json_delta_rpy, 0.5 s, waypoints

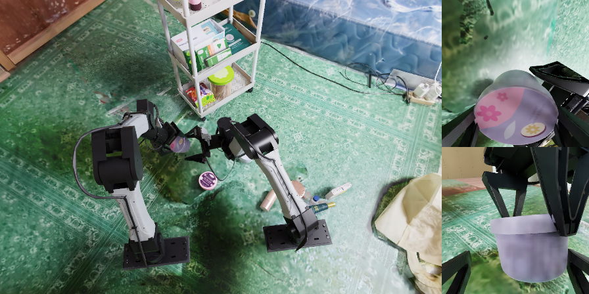R 388 118 162, -6 99 -8, 100 6 7, 98. L 397 152 193, 14 -48 -87, 50 -73 48, 76. Camera -114 14 1070, 47 -3 -88, -11 -99 -2

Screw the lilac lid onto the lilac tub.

{"right": {"position": {"x": 15.5, "y": -61.9, "z": 6.6}, "rotation": {"roll": -0.1, "pitch": -0.7, "yaw": -3.0}}, "left": {"position": {"x": -3.6, "y": 19.9, "z": 1.3}, "rotation": {"roll": 0.7, "pitch": 1.2, "yaw": 0.5}, "grip": 0.36}}
